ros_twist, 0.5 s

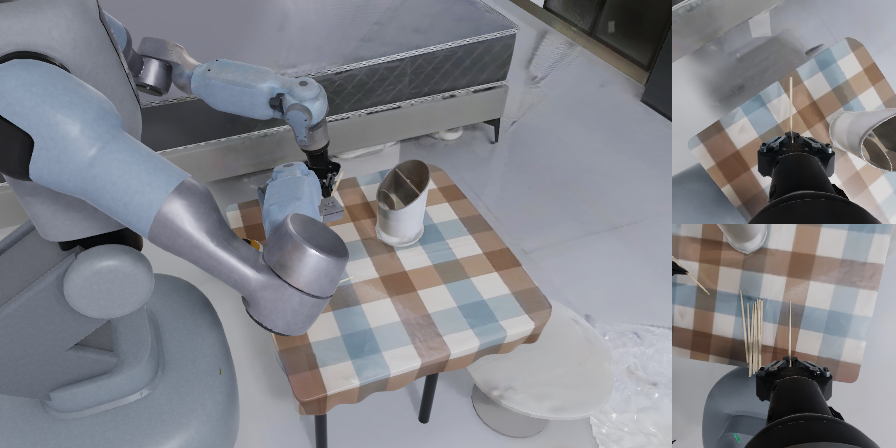R 328 -97 58, -1 7 -100, 12 -99 -7, 5. L 497 174 60, 18 2 -98, 80 -59 13, 4. Camera 121 -862 977, 26 69 -67, 93 -36 0

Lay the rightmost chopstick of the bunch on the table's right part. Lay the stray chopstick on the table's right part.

right_twist: {linear: {x: 0.008, y: -0.064, z: 0.002}, angular: {x: 0.07, y: 0.01, z: -0.03}}
right_gripper: {position: 0.000}
left_twist: {linear: {x: -0.082, y: -0.108, z: 0.001}, angular: {x: -0.10, y: -0.07, z: -0.44}}
left_gripper: {position: 0.000}
